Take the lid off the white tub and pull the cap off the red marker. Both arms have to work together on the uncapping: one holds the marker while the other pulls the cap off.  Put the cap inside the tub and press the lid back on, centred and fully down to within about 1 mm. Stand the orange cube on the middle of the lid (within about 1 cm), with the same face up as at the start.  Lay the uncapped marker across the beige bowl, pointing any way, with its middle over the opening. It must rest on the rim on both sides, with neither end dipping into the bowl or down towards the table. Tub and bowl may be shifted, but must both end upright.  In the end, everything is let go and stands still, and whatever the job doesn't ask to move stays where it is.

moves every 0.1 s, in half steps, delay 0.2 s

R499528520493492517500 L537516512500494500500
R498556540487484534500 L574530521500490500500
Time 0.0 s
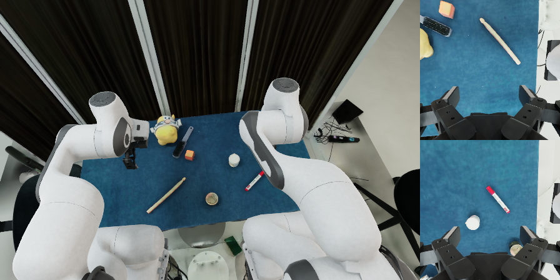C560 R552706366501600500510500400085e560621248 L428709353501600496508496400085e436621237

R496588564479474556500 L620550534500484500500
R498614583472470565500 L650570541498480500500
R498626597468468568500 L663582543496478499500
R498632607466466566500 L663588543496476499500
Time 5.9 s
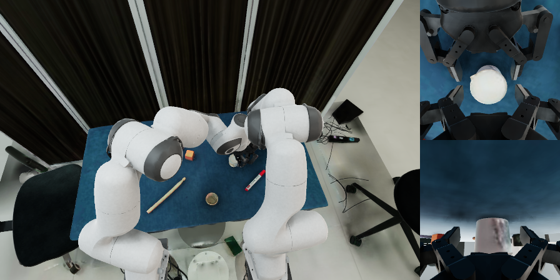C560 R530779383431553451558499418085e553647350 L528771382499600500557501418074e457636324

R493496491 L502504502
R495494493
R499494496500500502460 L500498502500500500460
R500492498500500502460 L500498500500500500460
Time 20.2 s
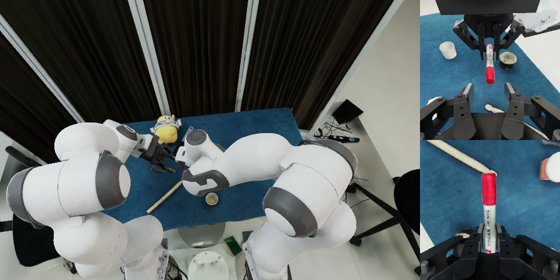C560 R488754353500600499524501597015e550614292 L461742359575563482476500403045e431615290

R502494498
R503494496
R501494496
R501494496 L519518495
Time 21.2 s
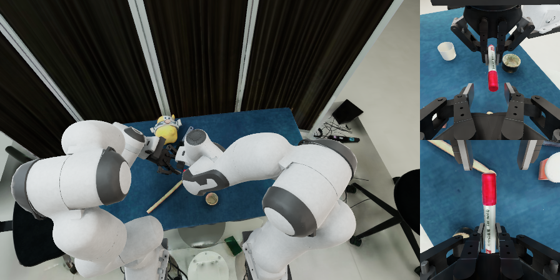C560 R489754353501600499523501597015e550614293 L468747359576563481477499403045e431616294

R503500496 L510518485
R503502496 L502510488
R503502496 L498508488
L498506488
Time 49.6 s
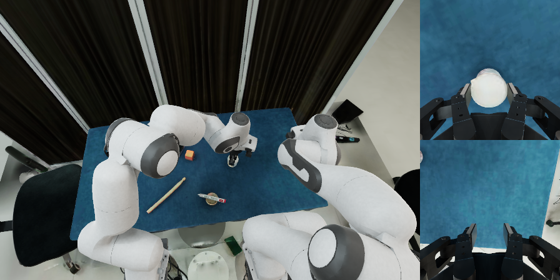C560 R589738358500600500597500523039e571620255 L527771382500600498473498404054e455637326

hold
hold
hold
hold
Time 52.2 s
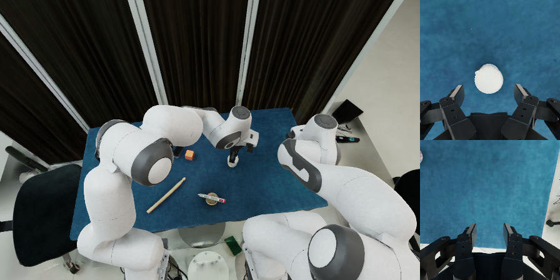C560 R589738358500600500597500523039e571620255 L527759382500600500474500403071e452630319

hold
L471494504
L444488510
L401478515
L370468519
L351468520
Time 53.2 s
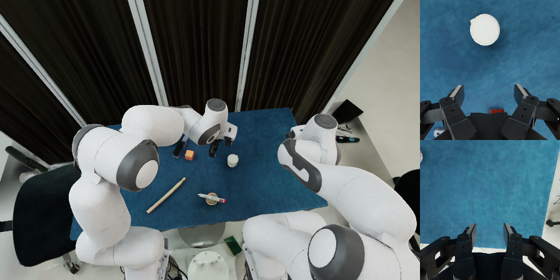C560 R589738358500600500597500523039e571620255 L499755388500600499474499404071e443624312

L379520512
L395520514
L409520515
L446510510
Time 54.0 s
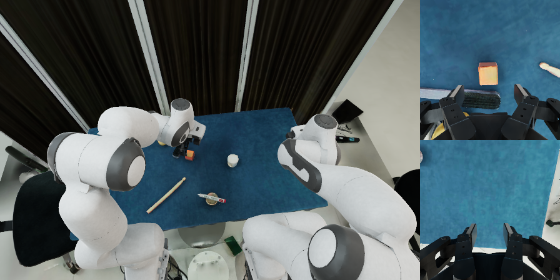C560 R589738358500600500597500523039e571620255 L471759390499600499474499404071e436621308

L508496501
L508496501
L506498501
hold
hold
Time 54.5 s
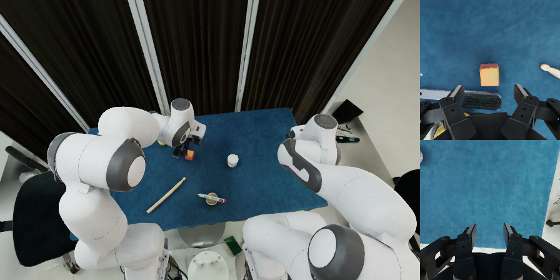C560 R589738358500600500597500523039e571620255 L472758391500600500473500404071e437621308

hold
L496500499
hold
hold
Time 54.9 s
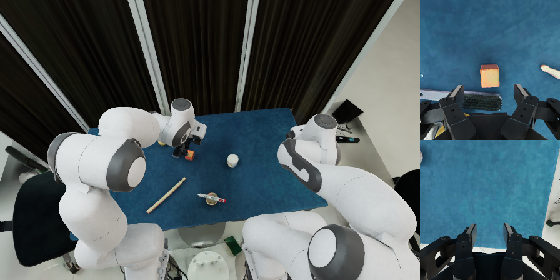C560 R589738358500600500597500523039e571620255 L472758391500600500473500404071e437621308

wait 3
L500520500
L500538500500498500500
L500558500
L502574502500496500500
L503578505
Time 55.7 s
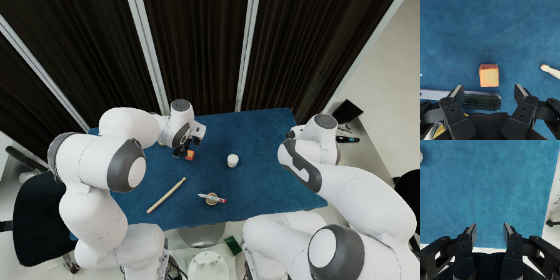C560 R589738358500600500597500523039e571620255 L472760390500600500474500403071e437622309

L505578507
L507572509
L506564511
L506560513
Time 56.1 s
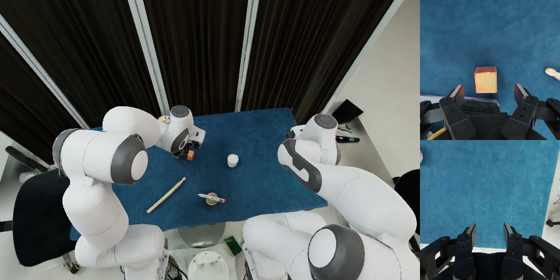C560 R589738358500600500597500523039e571620255 L471767389501600500475501403071e437624313

L506556515
L508546517
L507536519
L507526519
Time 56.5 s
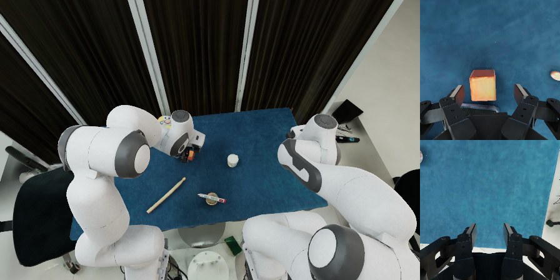C560 R589738358500600500597500523039e571620255 L471774388501600500475500403071e437626317

L507520521
L507520521
L507520521
L508520517500498502460
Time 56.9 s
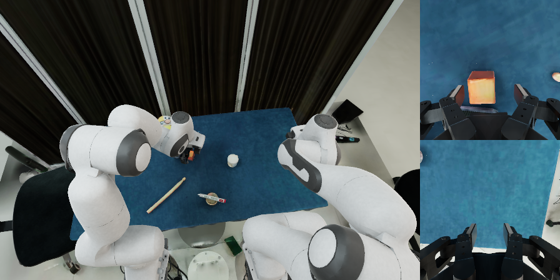C560 R589738358500600500597500523039e571620255 L471775388501600500475500403071e437627319

L506518513500498502460
L503512507498500502460
L500504502498500502460
L498496498500500502461
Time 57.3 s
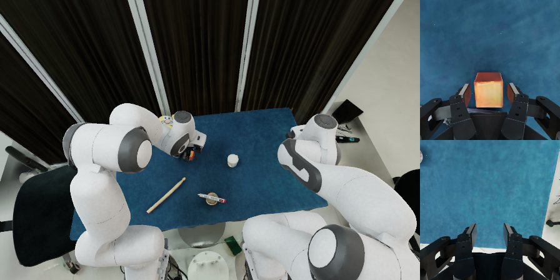C560 R589738358500600500597500523039e571620255 L472777391500600500476500403039e437629322

L497498493500500502464
L497496493500500502464
L497496493500500500464
L497496493
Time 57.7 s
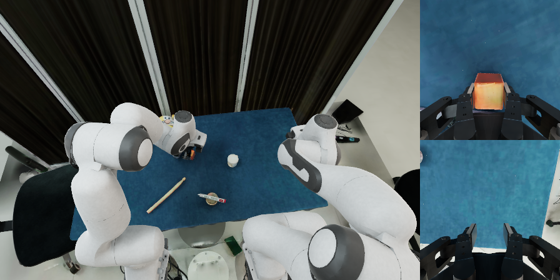C560 R589738358500600500597500523039e571620255 L472778391500600500476500403036e437630322

L497496493
L497496493
L497496493
L497466493
L497436493
L499400494
L501370492
L514358490
L525360484
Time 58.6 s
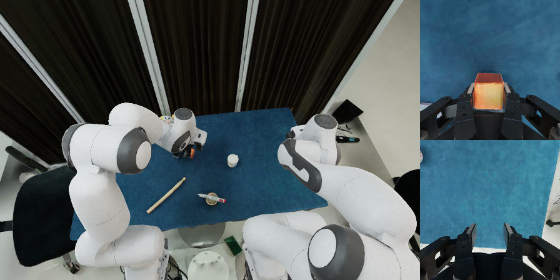C560 R589738358500600500597500523039e571620255 L473772392499600500477500403036e437627319

L569390474
L608420466
L647458462
L673484463
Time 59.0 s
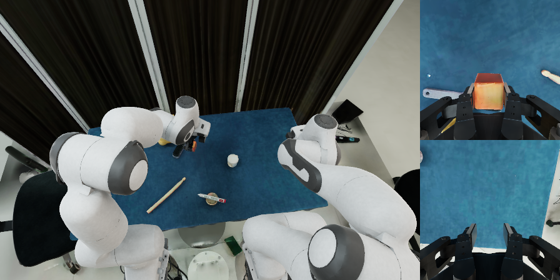C560 R589738358500600500597500523039e571620255 L478754391498600501476501403036e439621307

L687498469
L687506478
L673514490
L660520496
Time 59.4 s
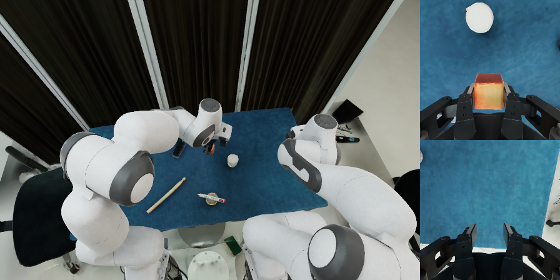C560 R589738358500600500597500523039e571620255 L505749383499600502476502403036e445621306

L616532505
L579542510
L542534514
L518522517
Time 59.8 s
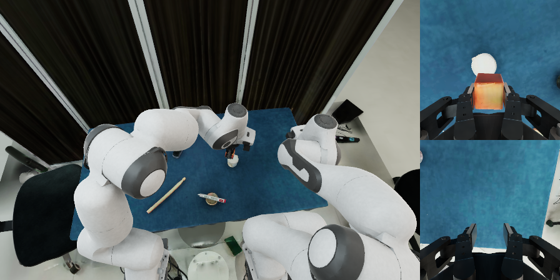C560 R589738358500600500597500523039e571620255 L525753380499600501476501403036e451625312

L509508520
L509498518
L510494514
L512496512
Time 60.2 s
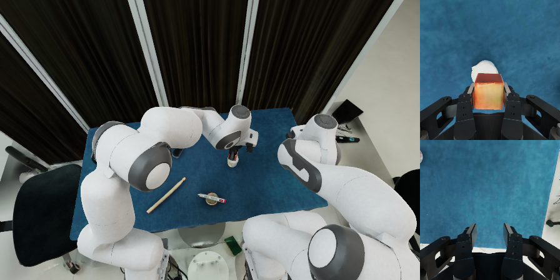C560 R589738358500600500597500523039e571620255 L526756381499600500476500403036e452628316

L511498508
L507500505
L506504501
L502504498
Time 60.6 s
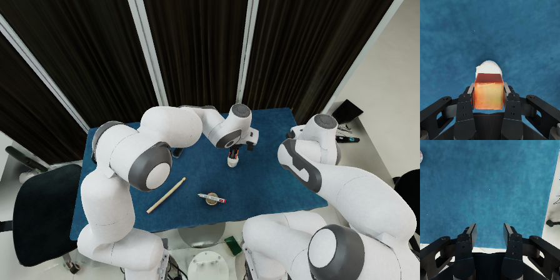C560 R589738358500600500597500523039e571620255 L526755382500600501476501403036e452628316

hold
hold
hold
hold
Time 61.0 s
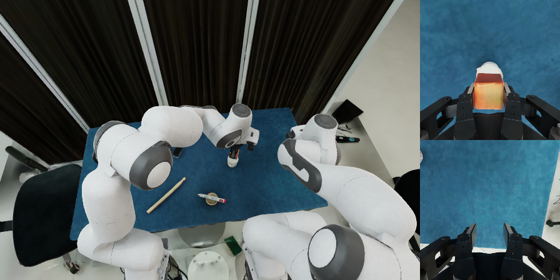C560 R589738358500600500597500523039e571620255 L527756382500600500476500403036e452629317

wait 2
L502514502
L503530505
L505538505
L507544505
L507540507
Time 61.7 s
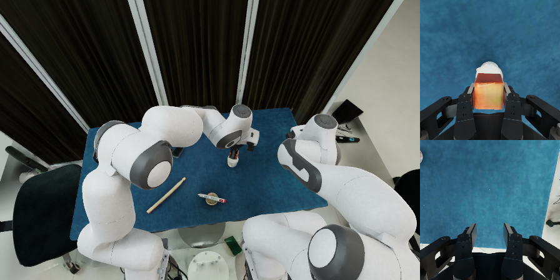C560 R589738358500600500597500523039e571620255 L527757382499600500476500403036e453629318

L505536509
L503526509
L501518508
L501512508
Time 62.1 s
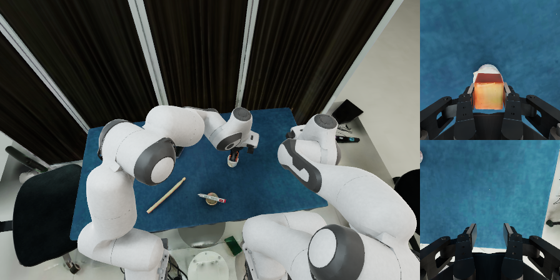C560 R589738358500600500597500523039e571620255 L527762382499600499476499403036e454632321

L501510508
L501510506
L501512506
L501510504
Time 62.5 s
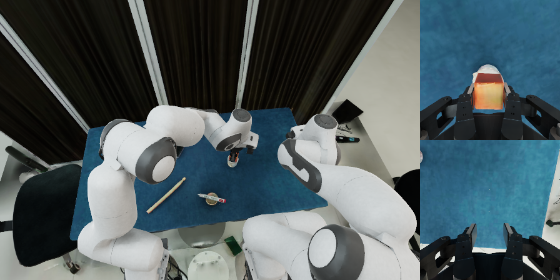C560 R589738358500600500597500523039e571620255 L527764382499600499476499403036e454632321

L499510506
L499508506502500498530
L499506506502500498530
L501506506502500498530
L501506504502500498522
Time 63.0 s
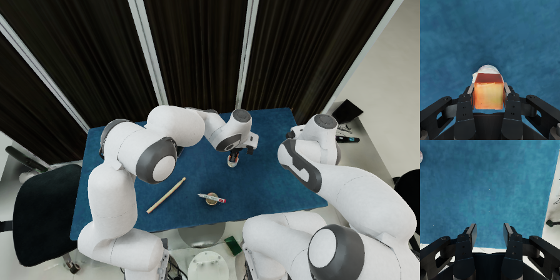C560 R589738358500600500597500523039e571620255 L527764382499600499476499403044e454633322

L500506502502500498510
L500504500
hold
L496500497
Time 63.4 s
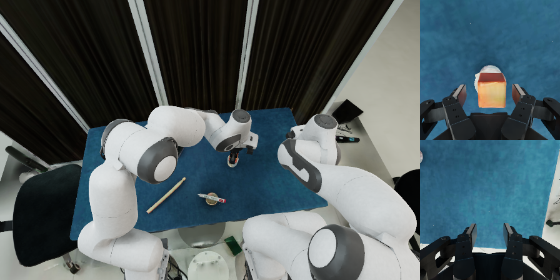C560 R589738358500600500597500523039e571620255 L528765383500600500476500403066e455633322

L496498497
L496498497
L496498497
L496498497
L496468497
L497438495
L495402495
L493374491
L468362483
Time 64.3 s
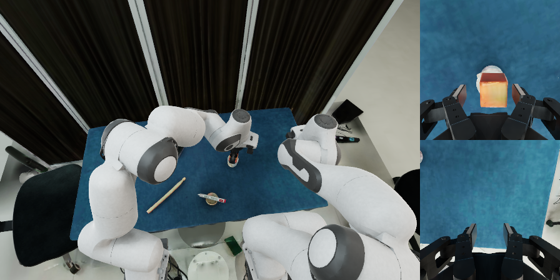C560 R589738358500600500597500523039e571620255 L528762384500600502476502403066e454631319

L444362479
L425386475494502501500
L416410469494502501500
L436446468494502499500
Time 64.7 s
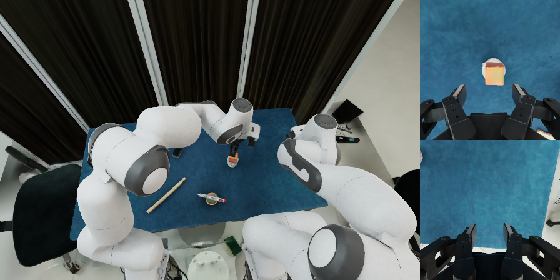C560 R589738358500600500597500523039e571620255 L524743385499600503477503403066e450624310

L462470468492504499500
L484488469492504499500
L496494471492504497500
L502494474492502497500
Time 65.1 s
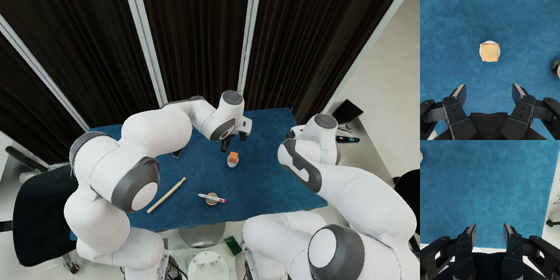C560 R589738358500600500597500523039e571620255 L516737384498600504477503403066e447620302

L501492478492502497500
L498490484494502497500
L496490489
L495492493
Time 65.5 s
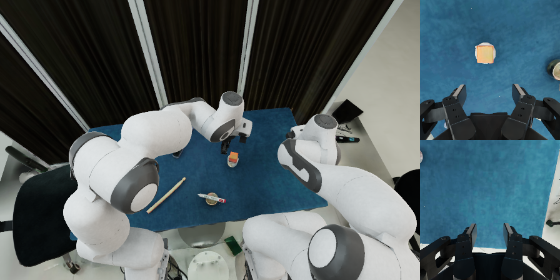C560 R589738358500600500597500523039e571620255 L517737381499600501476501403066e447619301

L497496495
L498498498
hold
hold
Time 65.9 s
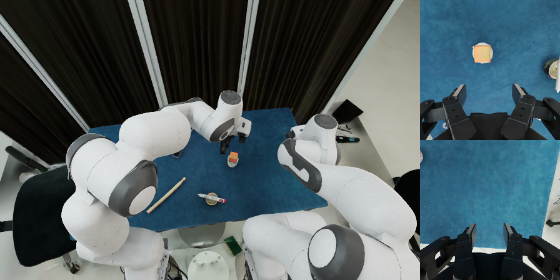C560 R589738358500600500597500523039e571620255 L516736381499600500476500403066e447619300

hold
hold
hold
hold
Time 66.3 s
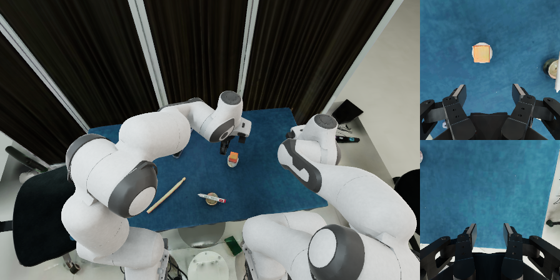C560 R589738358500600500597500523039e571620255 L516736380499600500476500403066e447619300

hold
hold
hold
hold
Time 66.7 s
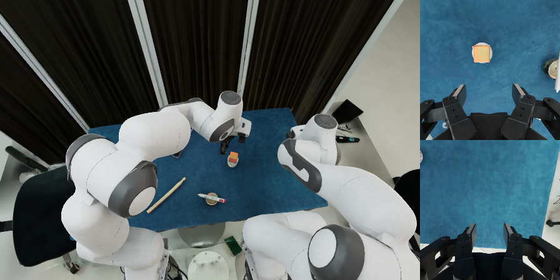C560 R589738358500600500597500523039e571620255 L516736380499600500476500403066e447619300

hold
hold
hold
hold
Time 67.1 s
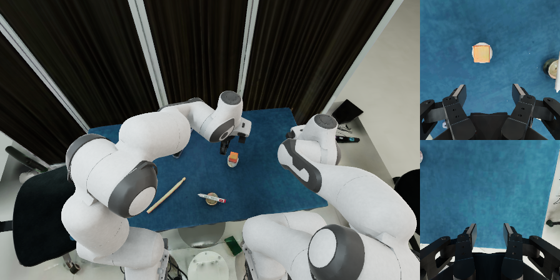C560 R589738358500600500597500523039e571620255 L516736380499600500476500403066e447619300

done
